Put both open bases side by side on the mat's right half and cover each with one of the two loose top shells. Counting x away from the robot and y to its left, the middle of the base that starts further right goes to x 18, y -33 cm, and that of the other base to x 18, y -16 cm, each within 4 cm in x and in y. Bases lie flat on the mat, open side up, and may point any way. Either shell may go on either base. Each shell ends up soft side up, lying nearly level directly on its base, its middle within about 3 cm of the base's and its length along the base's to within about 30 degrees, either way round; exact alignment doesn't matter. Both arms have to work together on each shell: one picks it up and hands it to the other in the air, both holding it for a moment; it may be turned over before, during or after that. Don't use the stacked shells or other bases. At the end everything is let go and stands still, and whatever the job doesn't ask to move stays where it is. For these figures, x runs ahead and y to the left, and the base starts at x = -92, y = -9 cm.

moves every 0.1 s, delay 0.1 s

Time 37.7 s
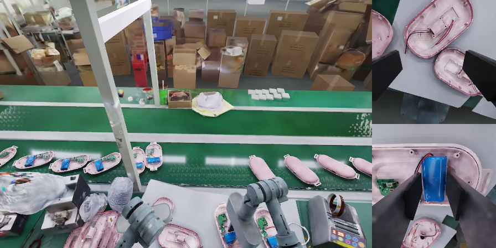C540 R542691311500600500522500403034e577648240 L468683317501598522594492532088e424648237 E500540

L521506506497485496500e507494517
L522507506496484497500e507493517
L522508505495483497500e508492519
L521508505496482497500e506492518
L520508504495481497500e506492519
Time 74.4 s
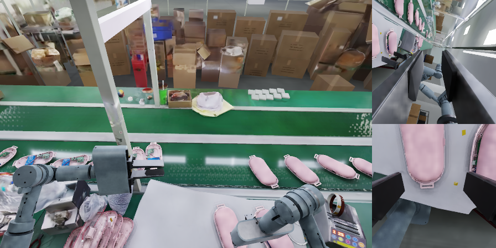C540 R553672303498598517599500514088e594650237 L479613333598510515505404527025e397648245 E500540

R535461494515509500500e510503478
R522475495510506500500e506501486
R509491498504502500500e502501494
R502499499
hold
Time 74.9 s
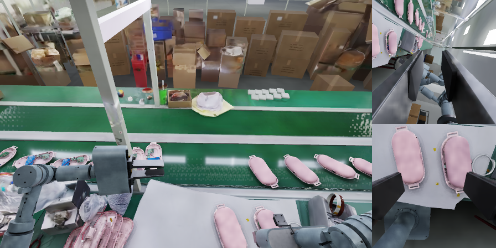C540 R564661301500595532600498506088e598651230 L479613333598510515505404527025e397648245 E500540

Re494501498
Re491501496
Re490501496
Re490501496
Re490501496
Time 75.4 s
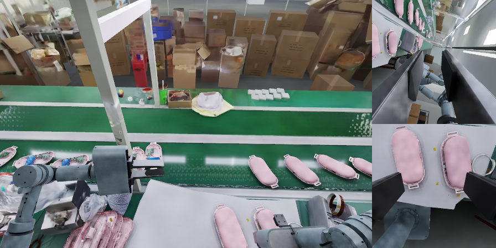C540 R564661302500595532600498506088e599651231 L479613333598510515505404527025e397648245 E500540

Re490501496
Re490501496
Re490501496
Re490501496
Re490501496
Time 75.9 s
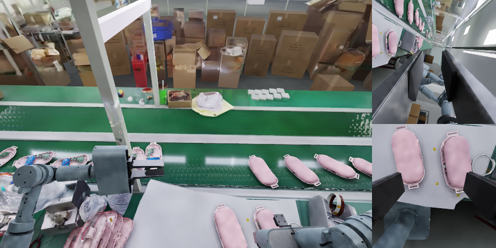C540 R564661302500595532600498506088e599651231 L479613333598510515505404527025e397648245 E500540

Re490501496
Re490501496
Re490501496
Re490501496
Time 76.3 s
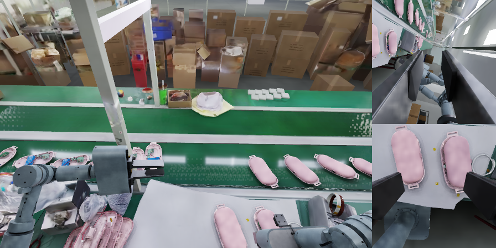C540 R564661302500595532600498506088e599651231 L479613333598510515505404527025e397648245 E500540

done
